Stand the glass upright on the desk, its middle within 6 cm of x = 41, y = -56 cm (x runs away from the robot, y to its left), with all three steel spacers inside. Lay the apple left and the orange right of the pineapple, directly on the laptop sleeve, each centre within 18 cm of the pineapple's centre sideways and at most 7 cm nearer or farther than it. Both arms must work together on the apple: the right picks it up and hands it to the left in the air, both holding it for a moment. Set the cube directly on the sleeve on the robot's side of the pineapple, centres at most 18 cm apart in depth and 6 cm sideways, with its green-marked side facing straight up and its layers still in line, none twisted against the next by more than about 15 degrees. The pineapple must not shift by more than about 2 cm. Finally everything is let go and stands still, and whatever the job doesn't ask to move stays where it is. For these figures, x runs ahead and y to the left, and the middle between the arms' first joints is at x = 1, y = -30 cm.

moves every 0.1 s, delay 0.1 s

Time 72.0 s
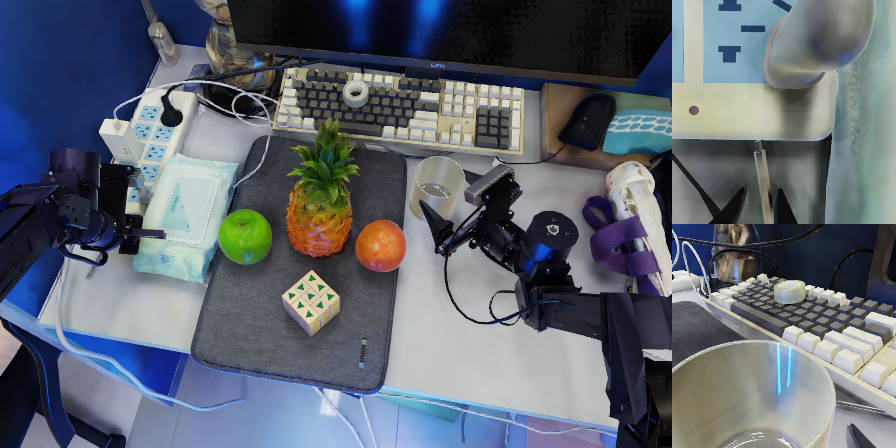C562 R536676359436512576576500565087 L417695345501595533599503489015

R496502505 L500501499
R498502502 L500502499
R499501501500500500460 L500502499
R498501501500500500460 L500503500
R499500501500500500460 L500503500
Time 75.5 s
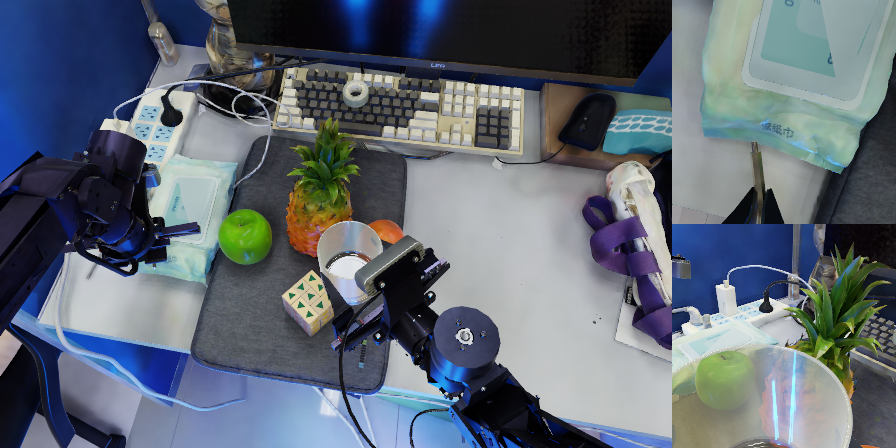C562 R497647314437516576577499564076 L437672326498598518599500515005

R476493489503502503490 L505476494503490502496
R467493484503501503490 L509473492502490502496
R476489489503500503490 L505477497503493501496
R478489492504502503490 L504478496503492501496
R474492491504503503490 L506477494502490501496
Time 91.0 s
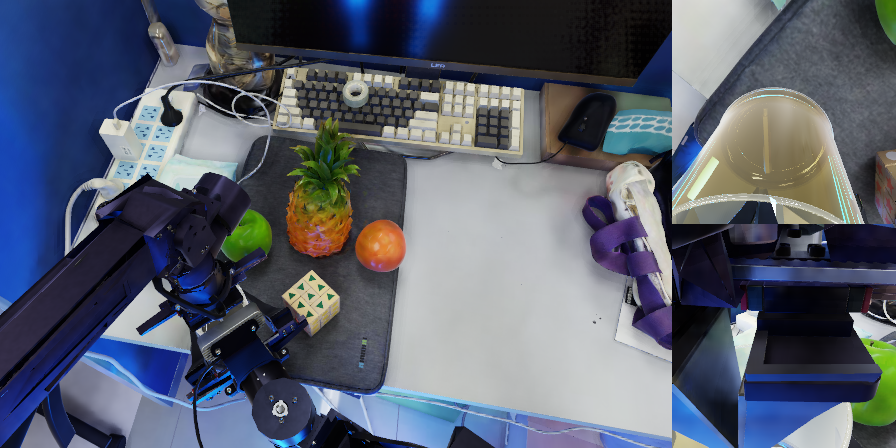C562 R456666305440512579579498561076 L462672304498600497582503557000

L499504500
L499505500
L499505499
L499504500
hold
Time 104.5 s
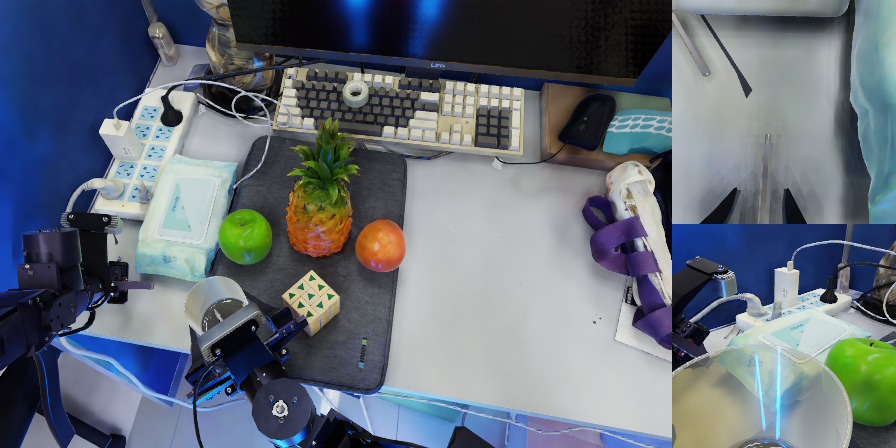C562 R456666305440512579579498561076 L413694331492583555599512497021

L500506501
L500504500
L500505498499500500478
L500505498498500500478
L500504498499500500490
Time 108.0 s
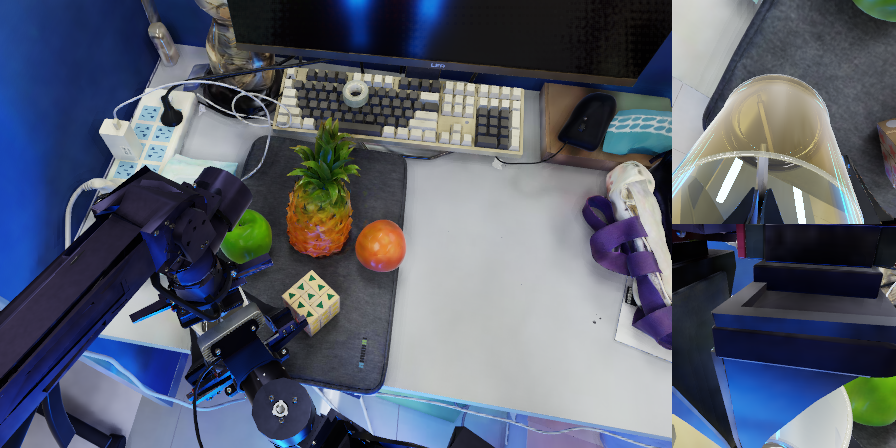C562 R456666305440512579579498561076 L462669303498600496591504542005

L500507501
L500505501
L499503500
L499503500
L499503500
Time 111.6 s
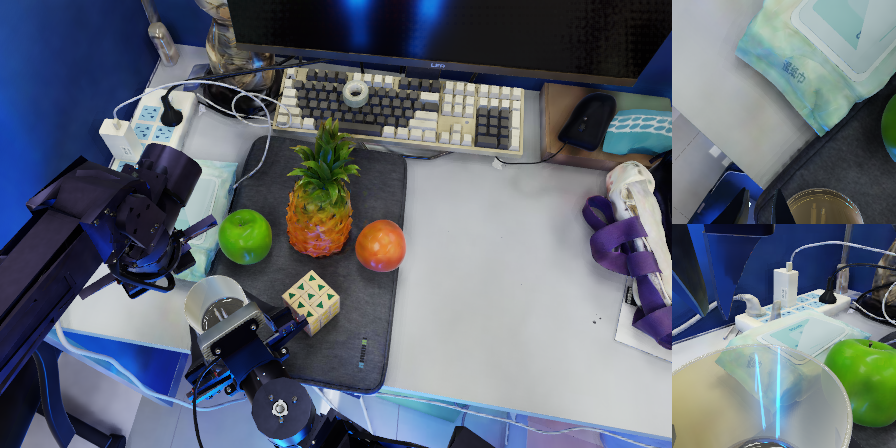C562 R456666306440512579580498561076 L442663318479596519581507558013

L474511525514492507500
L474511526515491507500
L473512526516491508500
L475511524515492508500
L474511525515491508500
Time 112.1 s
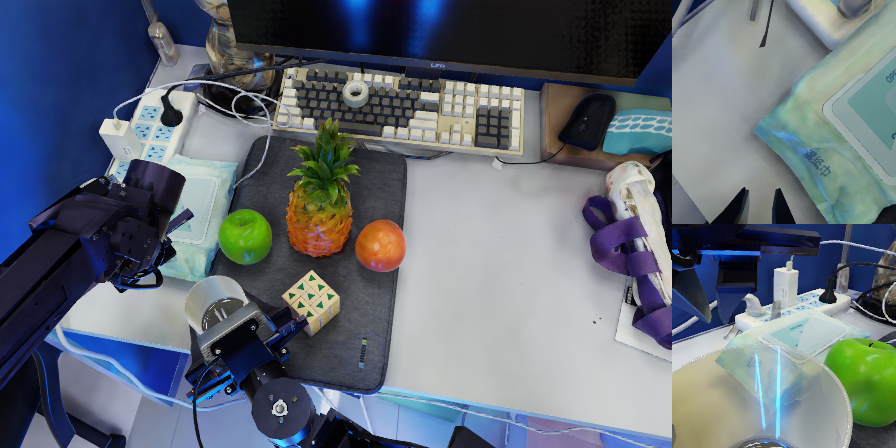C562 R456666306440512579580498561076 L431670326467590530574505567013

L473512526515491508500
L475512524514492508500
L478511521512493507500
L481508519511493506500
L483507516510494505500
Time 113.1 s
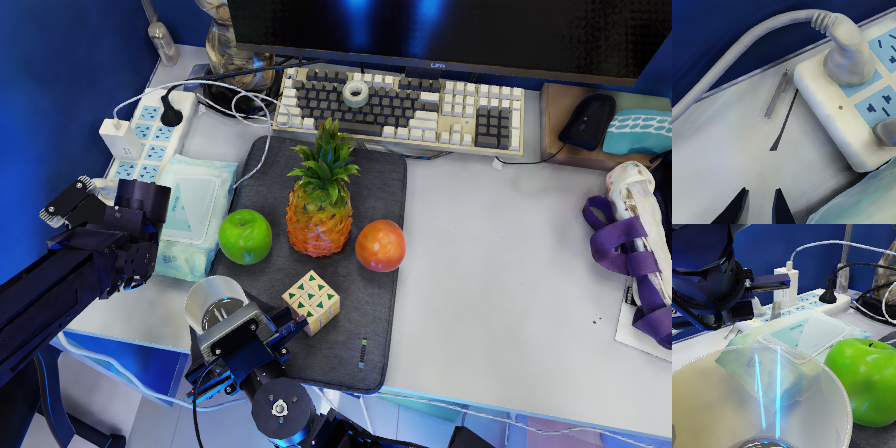C562 R456666306440512579580498561076 L415680339448573545562496578013

L491503508505496504500
L491503508505497504500
L492501507505497503500
L493499505504498502500
L495499504503498502500
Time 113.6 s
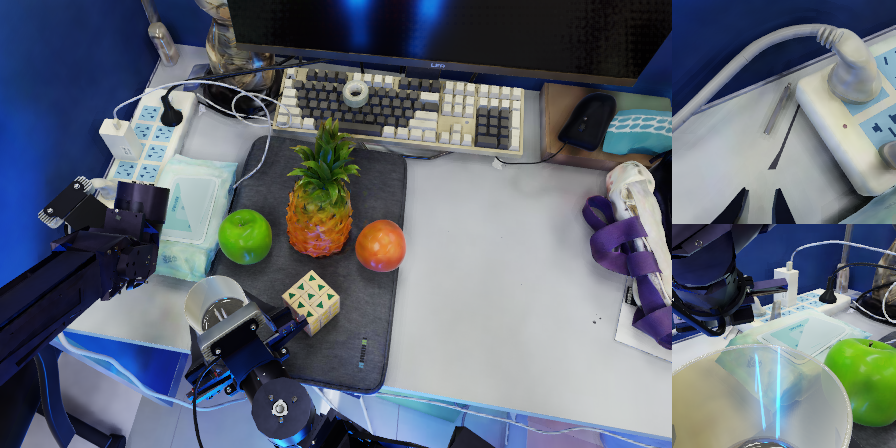C562 R456666306440512579580498561076 L412681341446570546560495580013

L496499503502498502500
L496498503503498502500
L497498504503499502500
L498498503
hold
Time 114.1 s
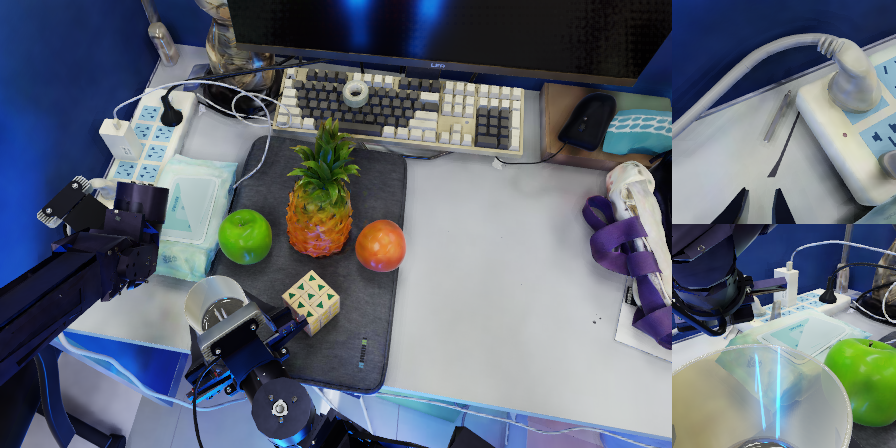C562 R456666306440512579580498561076 L411681342444568547560493580013

hold
hold
hold
L496504503499500500506
L493508506499499500506
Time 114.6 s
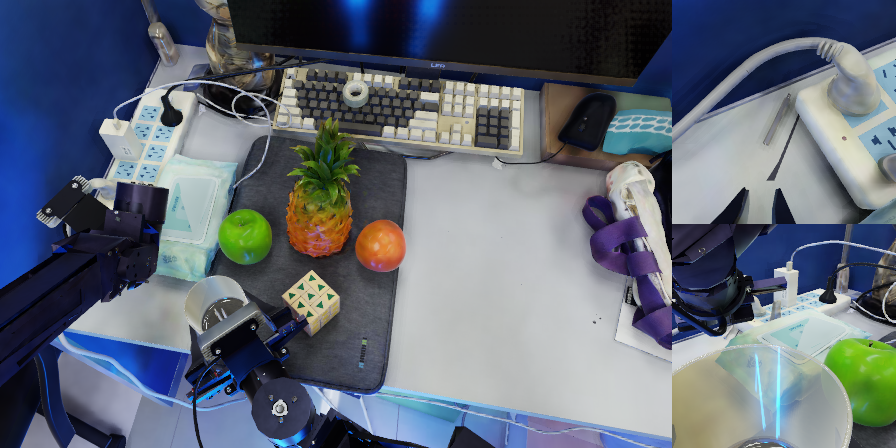C562 R456666306440512579580498561076 L411681342444568547559494580014

L488515512
L486518515
L490513512500501499500
L493510512
L494508513
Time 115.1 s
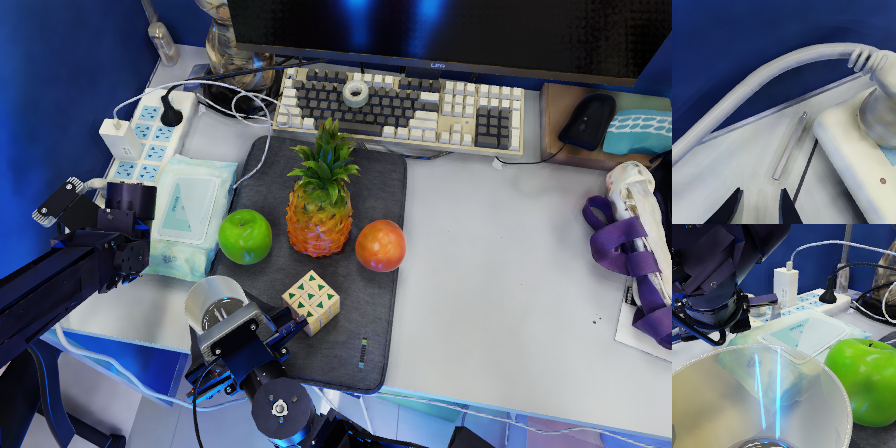C562 R456666306440512579580498561076 L404688346441568544558496582019

L495510512
L498508507
L500506506
L499504507
L499503506
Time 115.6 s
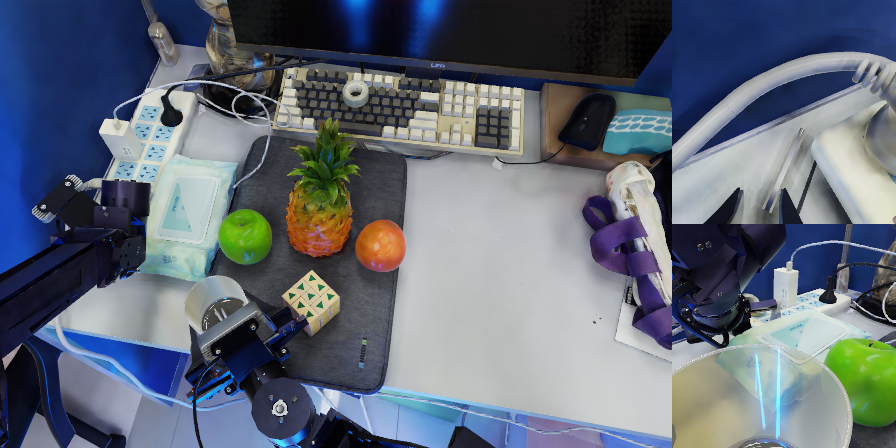C562 R456666306440512579580498561076 L401692349442568545558496581019

L501503504
L503503504
L504505503
L504506503
L504506503
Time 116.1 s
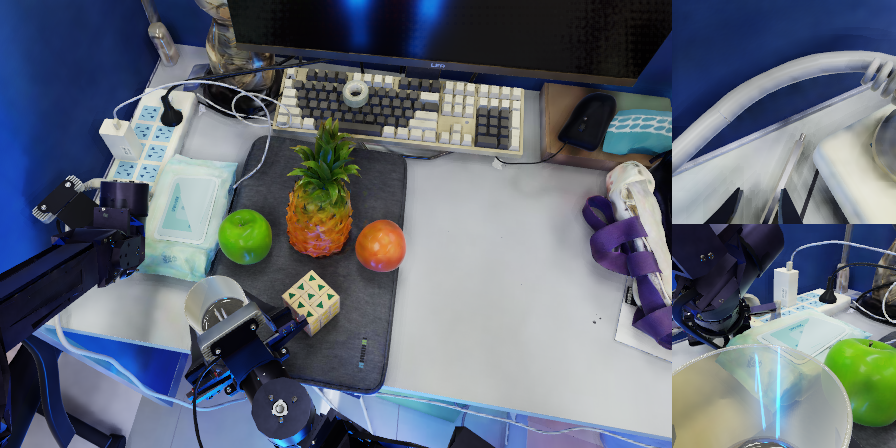C562 R456666306440512579580498561076 L401694350442568545558496581019

L504506502
L503506501
L503506500
L504505500
L504505499
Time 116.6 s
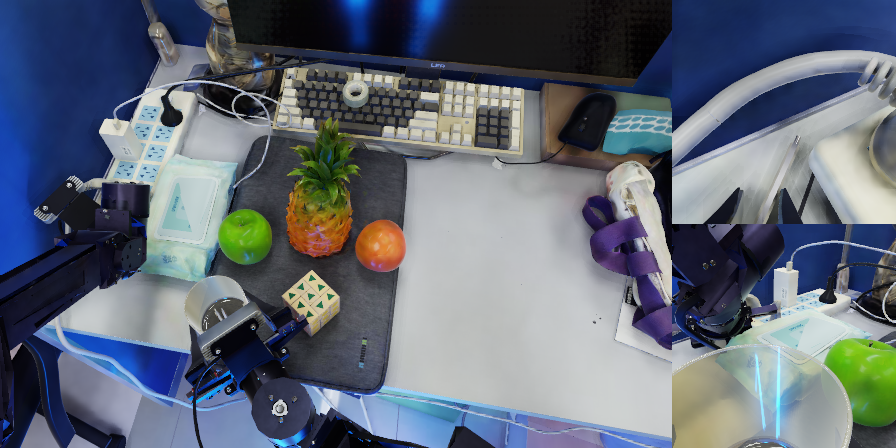C562 R456666306440512579580498561076 L400694351442567546558495581019

L504505499
L504505499
L504505499
L503505499
L502504499
L503504499
L503504499
L503504499
L502504499
L502504499
L502504500
L503503500
L503503500
L502504499
L502503499
L503503500499501499481
L503503499499501499481
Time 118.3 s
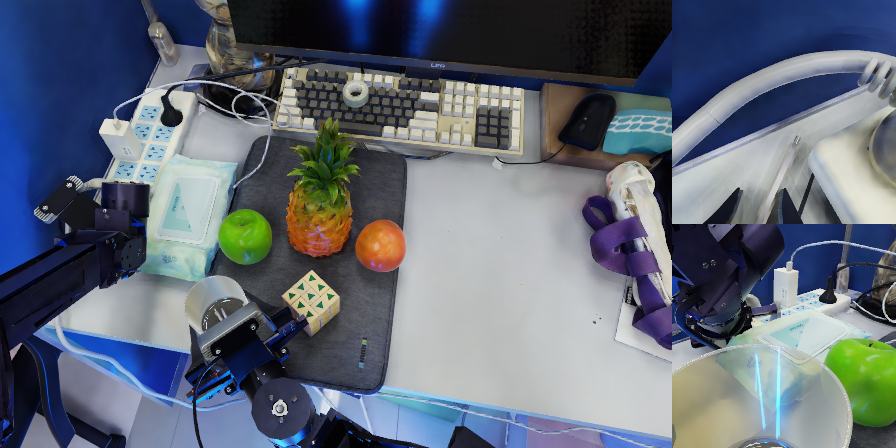C562 R456666306440512579580498561076 L400694351442567546558495581013

L504503499499501499492
L503504498
L503504498
L503504498
L503504498
L503504498
L503499498
L503495497
L507482494
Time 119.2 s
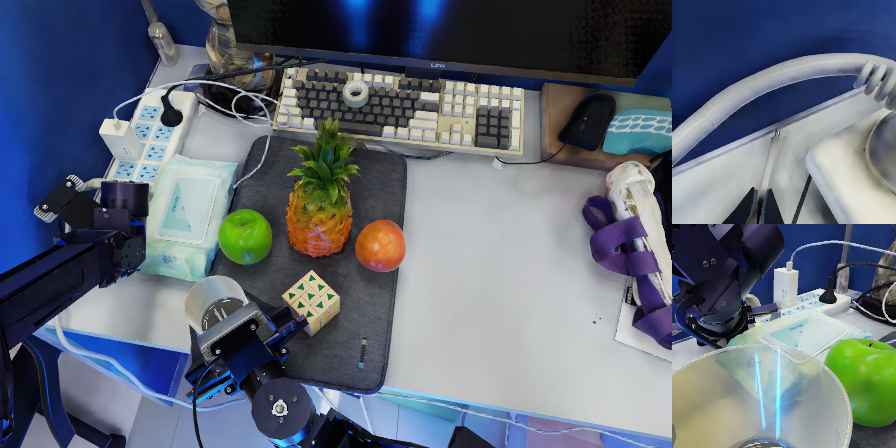C562 R456666306440512579580498561076 L401694351442567546558494581005

L510468491
L517454485498500499496
L522443484499499499496
L527447484499500498496
L521457483498498498496
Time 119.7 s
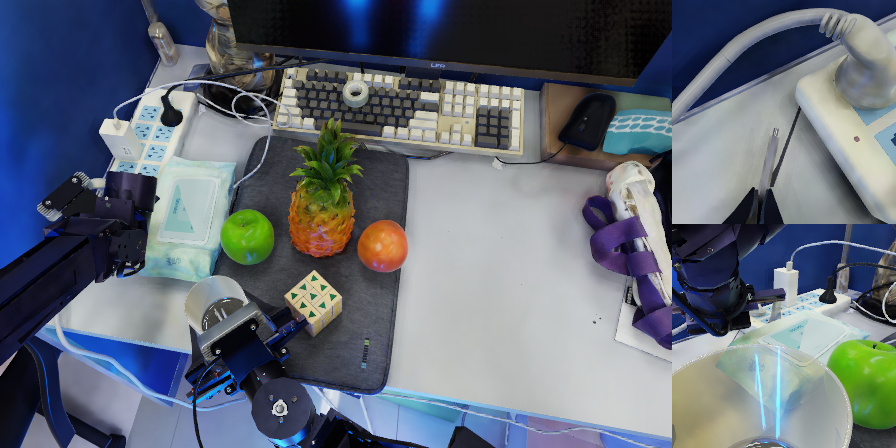C562 R456666306440512579580498561076 L412685343451577541563498578005

L518464482497498498496
L507470491
L508469493502498501496
L513467491501499499496
L518462486499499498496
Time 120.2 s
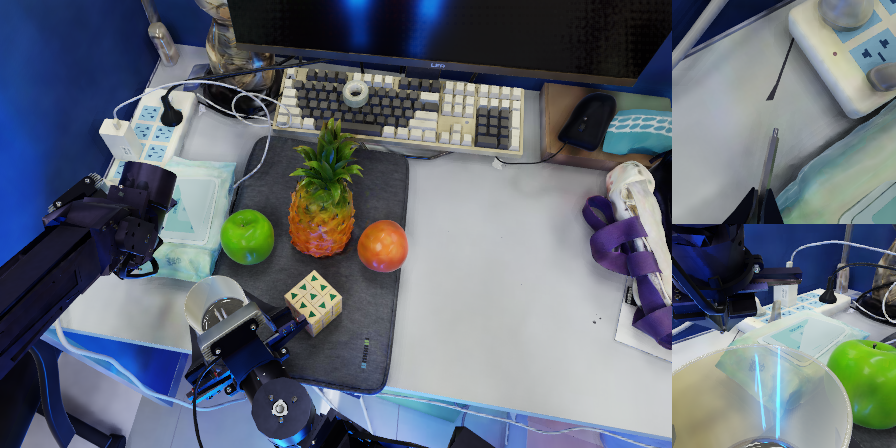C562 R456666306440512579580498561076 L422679335459585533564501577004

L510468493
L509471492501498501496
L512469490500499499496
L519465487499500498496
L510471493
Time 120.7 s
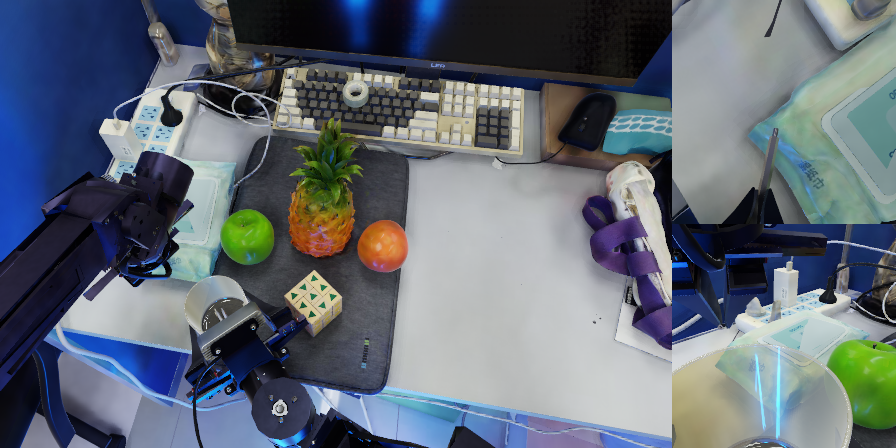C562 R456666306440512579580498561076 L434671326469592524566503575004

L509472493502499500496
L512470491501499499496
L519466487500500498496
L510474493
L509476493501500500496
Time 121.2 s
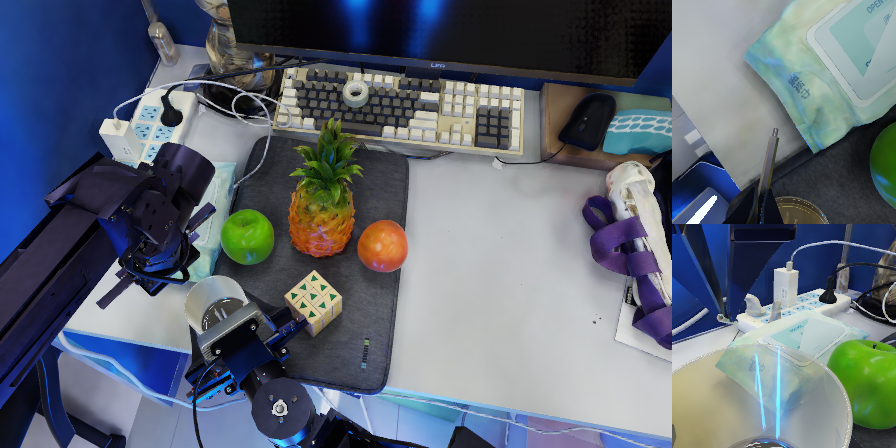C562 R456666306440512579580498561076 L445663317478596516568503573004

L512473491500500499496
L518470488499501498496
L510479493
L506482495501500501496
L506481497502500500496
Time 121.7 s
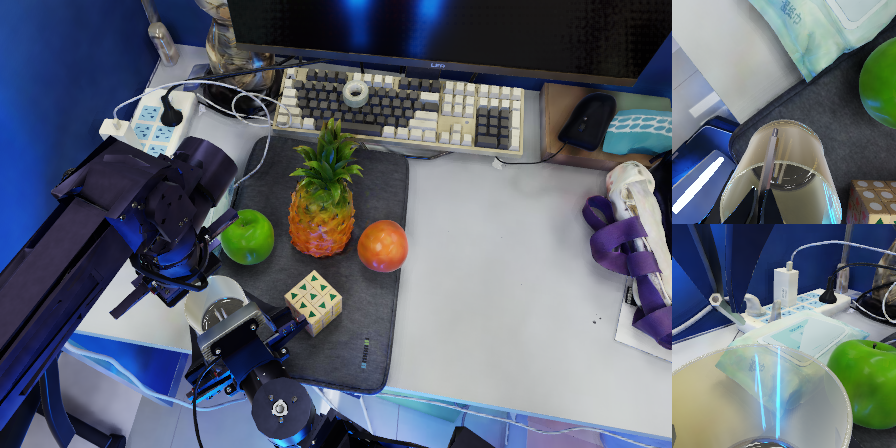C562 R456666306440512579580498561076 L455656310486599507570504572004

L507480496502500500496
L506482497502500501496
L503485499503500502496
L499487502504500502496
L498488504505500502496
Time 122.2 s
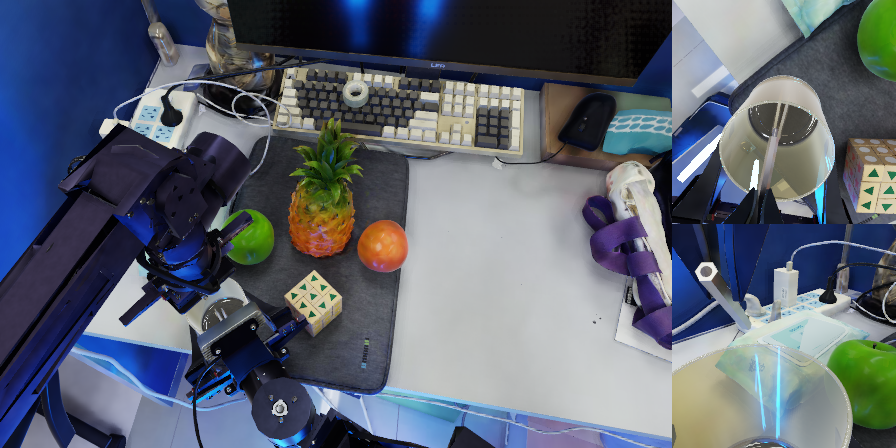C562 R456666306440512579580498561076 L461652305492600501571505571004

L498489504505500503496
L499489504505500503496
L499489503505500503496
L496490504505500503496
L493491505505500504496
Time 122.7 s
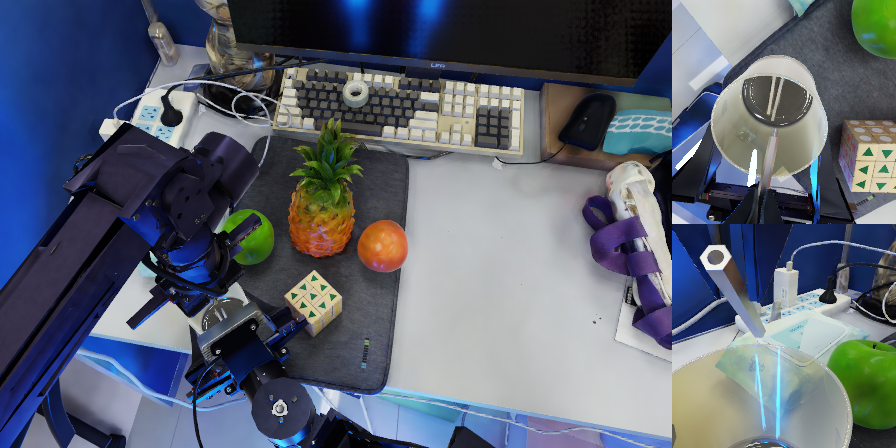C562 R456666306440512579580498561076 L464651303495600499571504570004

L491493506505499505496
L490492506505499505496
L490492506506500505496
L490492506506500505496
L491492507506500505496
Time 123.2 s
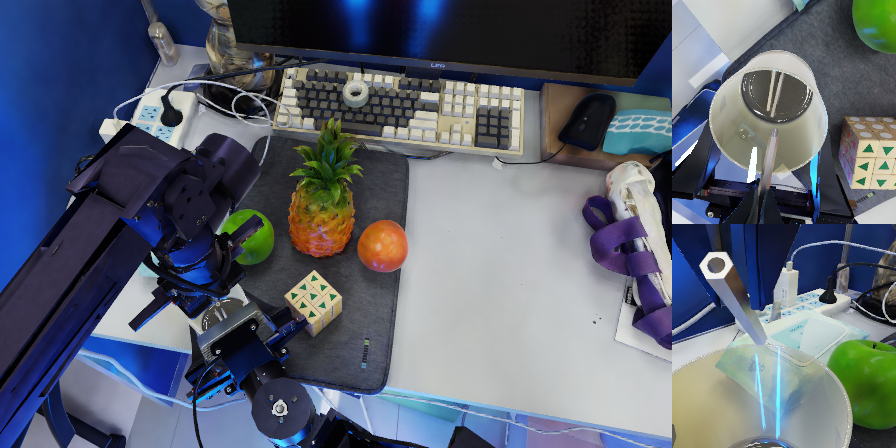C562 R456666306440512579580498561076 L465651303495600498571504570004

L491491507506500505496
L492492506505500504496
L494494504504500503496
L496496503
L498498502
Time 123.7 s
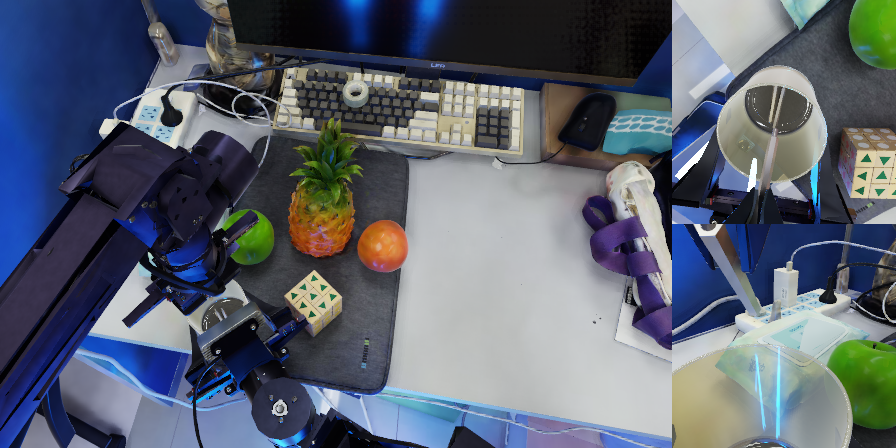C562 R456666306440512579580498561076 L463649304492600503571504570004

hold
hold
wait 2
L500505500499500499496
L500510500498500498496
L502523500496500495496
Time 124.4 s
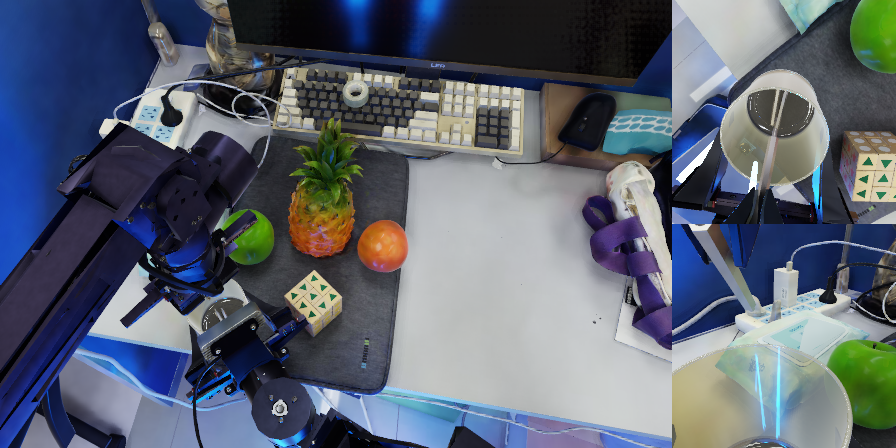C562 R456666306440512579580498561076 L462650304491600503571505570004

L503532501495500492496
L504536503496500493496
L505536504498500494496
L504534503500500496496
L504532503501500497496
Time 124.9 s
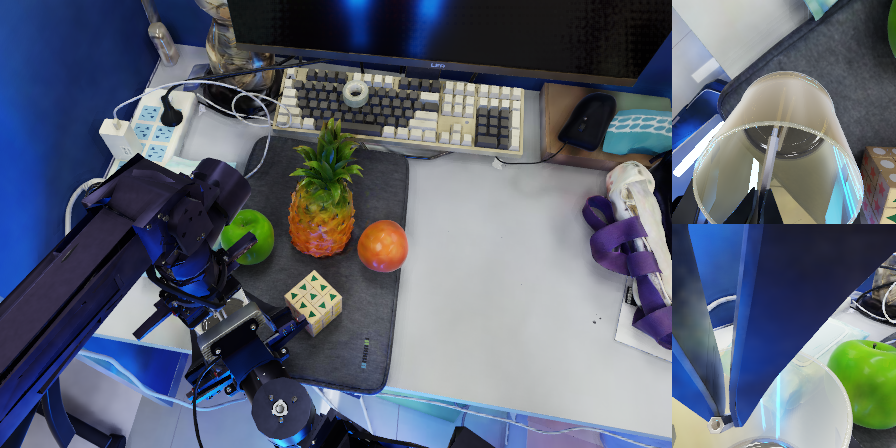C562 R456666306440512579580498561076 L462665303496600495571506571004

L504523504502500497496
L504516504
L503508503
L502503502
L502501501500500499514
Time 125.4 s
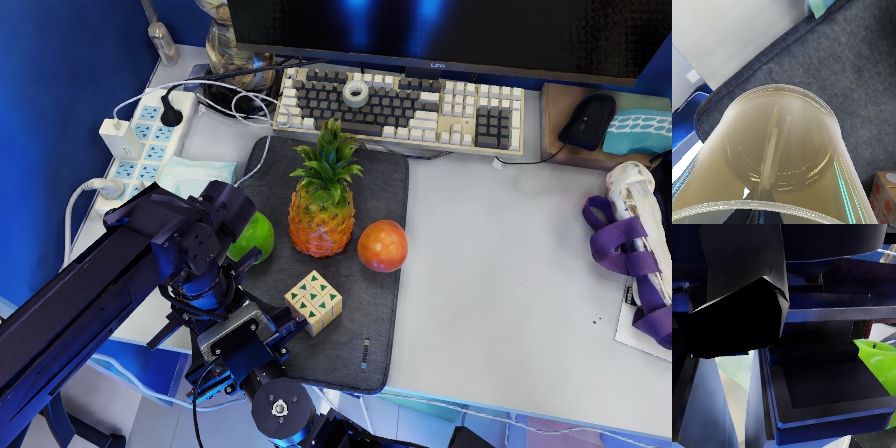C562 R456666306440512579580498561076 L462673303498600496571504571004

L502500501500500499509
L502500501500500499506
hold
L501494500
L501488500
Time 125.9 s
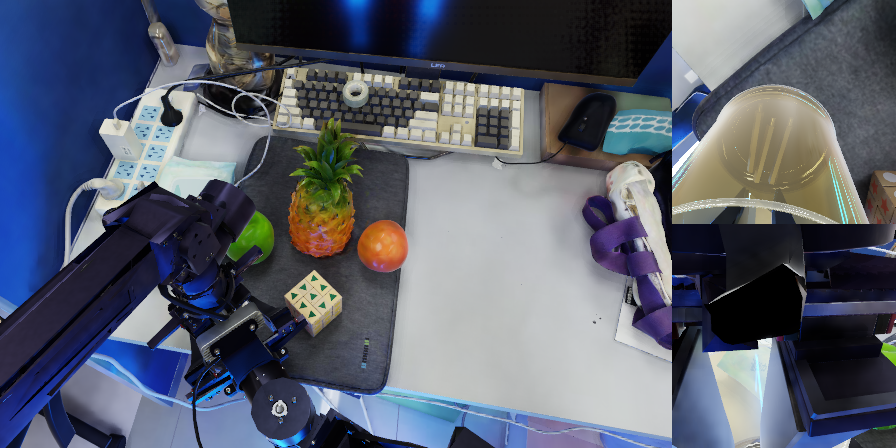C562 R455666305440512579579498561076 L463673304498600497571504571013

L499475500
L498466499
L497473498500500501500
R505496498 L490476497502501504517
R510492496 L483473498504500507517
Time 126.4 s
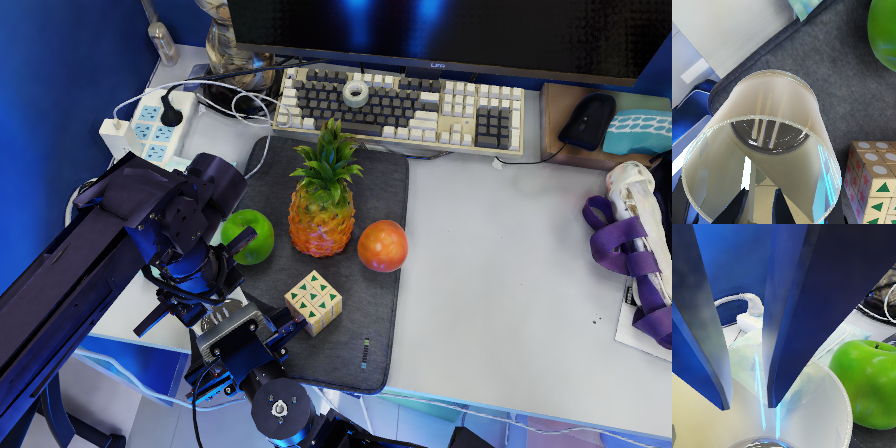C562 R456666305440512579579498561076 L462661304498600498571502571016

R510492496 L483473500505500507510
R520484492 L476474500507500509500
R530476487 L469474501509500511500
R532470487 L473478502509500510500
R529473488 L482486501506500507500
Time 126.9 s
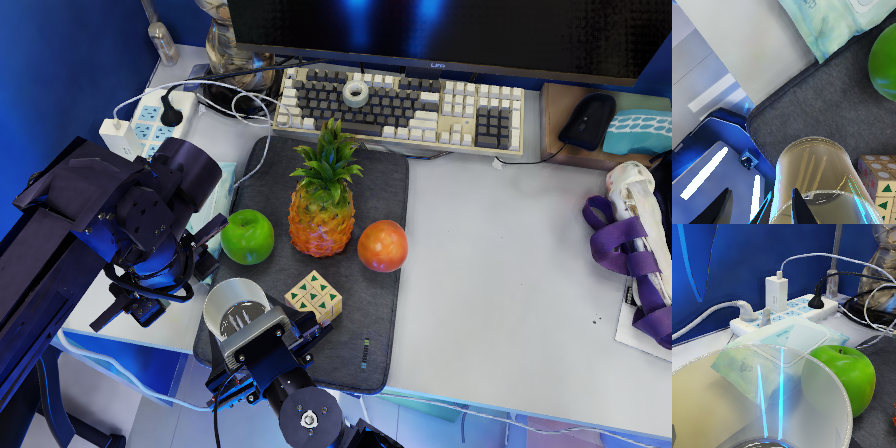C562 R465657301441512580580498560076 L452649305487599509570503571029

R526481487 L489493501503501505500
R528486489 L493497501502501503500
R531487491 L496498501
R527492494 L498499501
R527502500 L498500502
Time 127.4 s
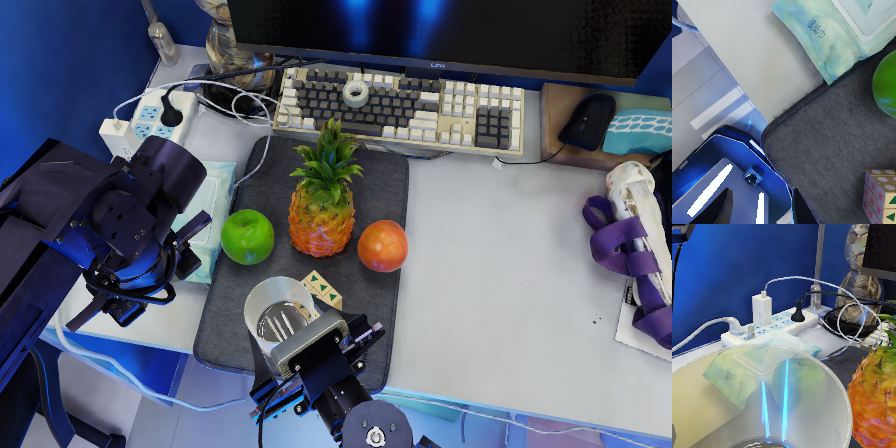C562 R480646297441511580580499560076 L449646305483598513571503571029

R530510504 L498500502
R531512506 L499500502
R531509508 L499499502
R529509508
R531512509
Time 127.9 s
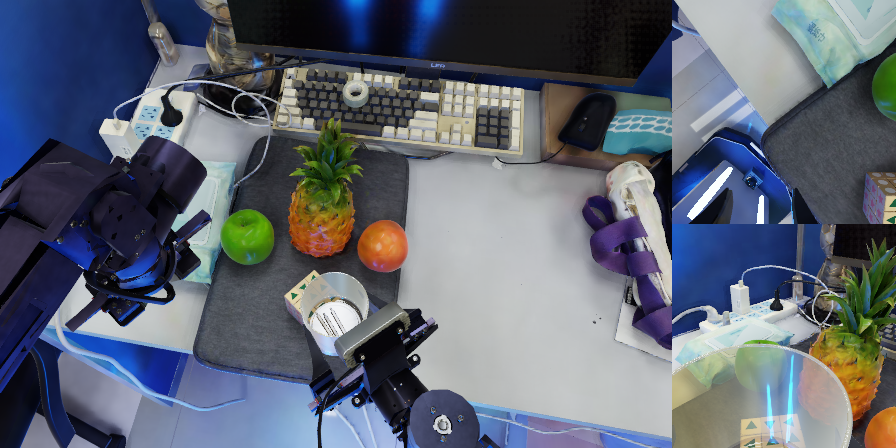C562 R495649300441513580581499559076 L448646305482597513571503571029

R518507505
R518506505
R523509506
R533514510
R520510505
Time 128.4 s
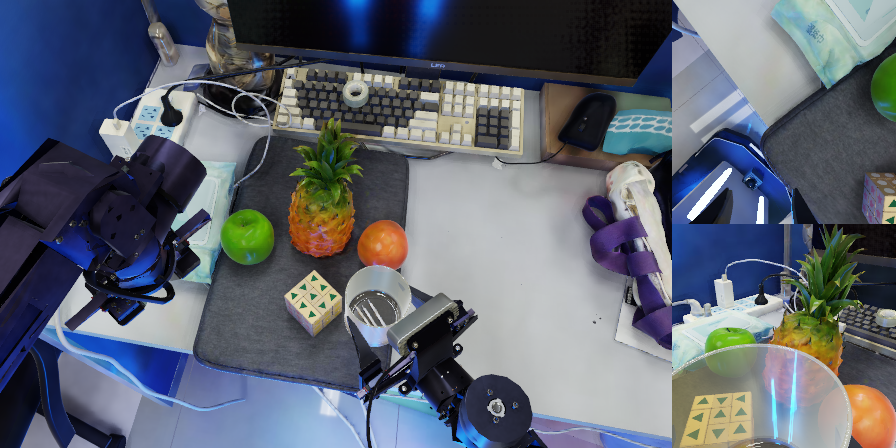C562 R509653304441512580581500559076 L448646305482597514571503571029

R517509504
R522511505500497500490
R533515509
R520511505
R517510504501497499490
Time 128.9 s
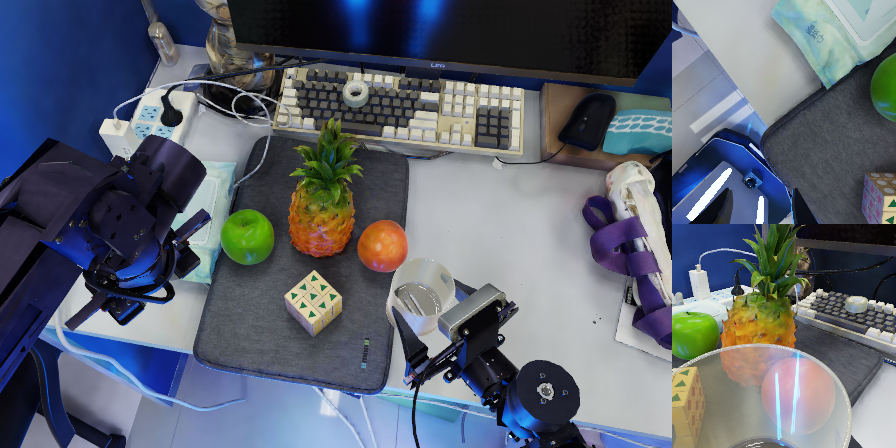C562 R521657308442512581581501558076 L448646305482597514571503571029

R522512505501496499490
R533515509
R520510505
R517509504
R522511505500497500490
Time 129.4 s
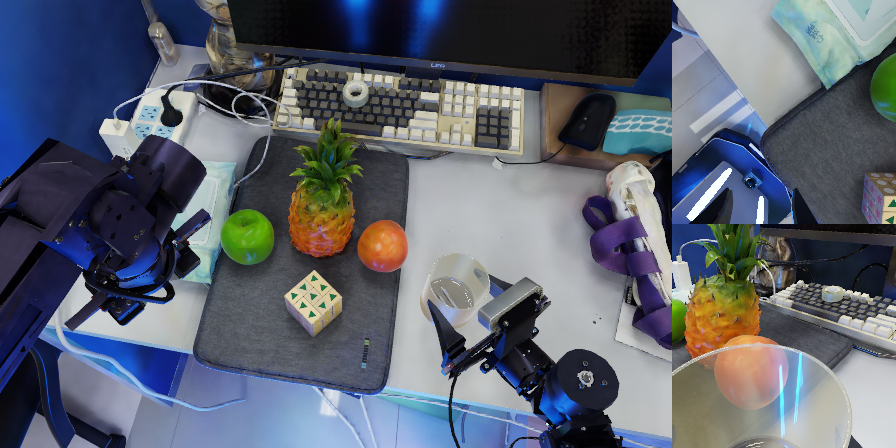C562 R533662312441512580581500559076 L448646305482597514571503571029

R533515509
R520510505
R516511503500497500490
R517513503500496500490
R522515505
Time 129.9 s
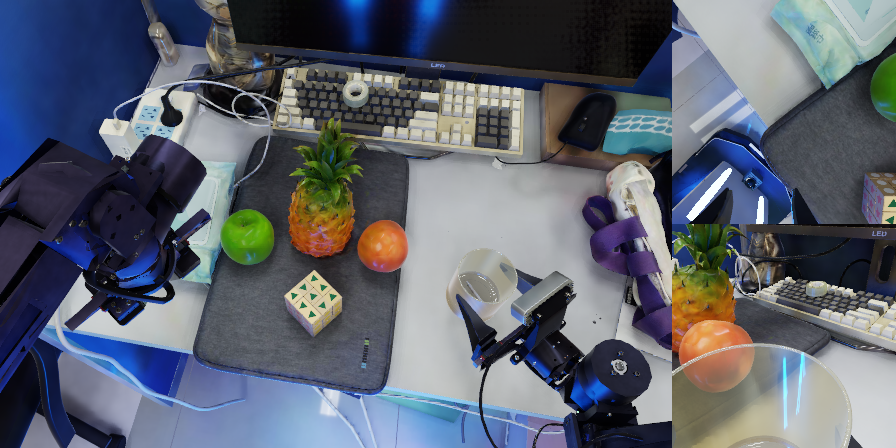C562 R545666315441511580580501559076 L448646305482597514571503571029

R517512504
R509513501
R505514499
R503514498
R502512499
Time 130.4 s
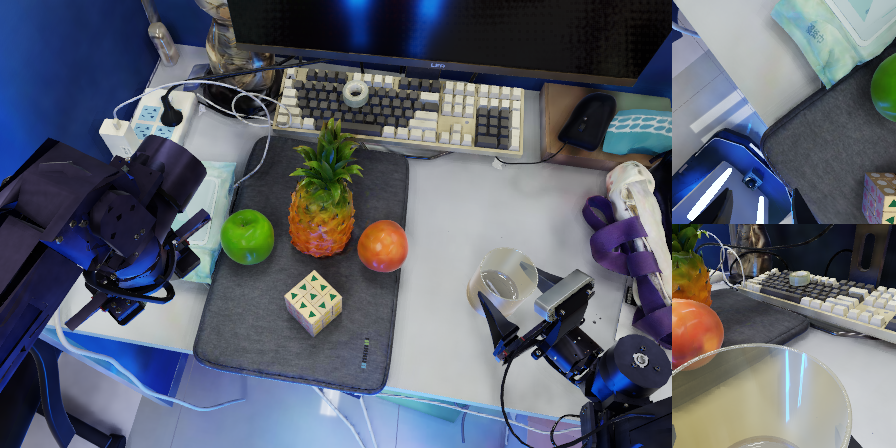C562 R553670318441511580580501559076 L448646305482597514571503571029

R502511499
R501509498
R499510497
R498512497
R498512497
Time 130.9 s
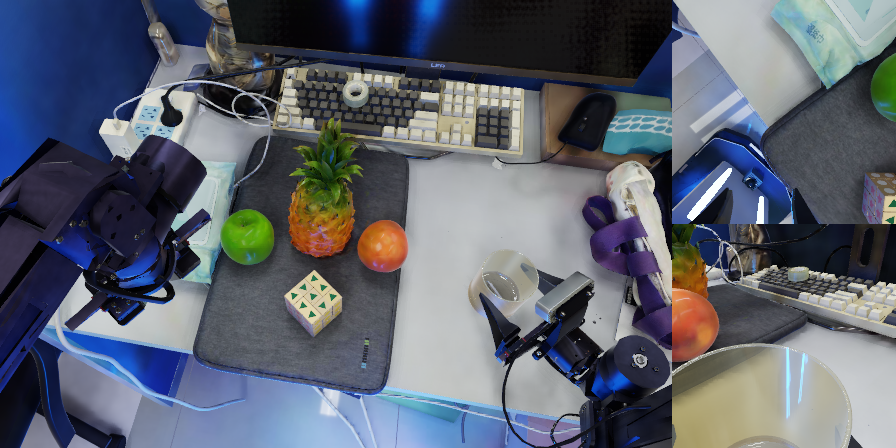C562 R554673318441511580580500560076 L448646305482597514571503571029

R498508497
R498505497
R498505497
R498505497
R498505496
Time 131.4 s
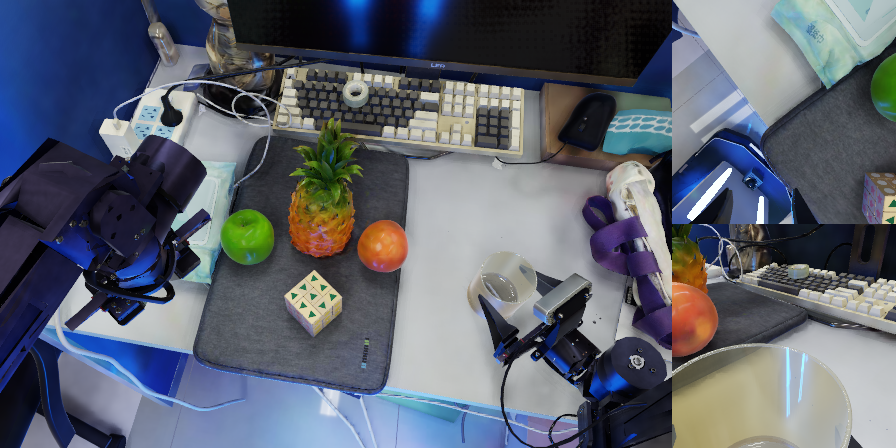C562 R554675318441511580580500560076 L448646305482597514571503571029

R498504497
R499503498
R499502499
hold
hold
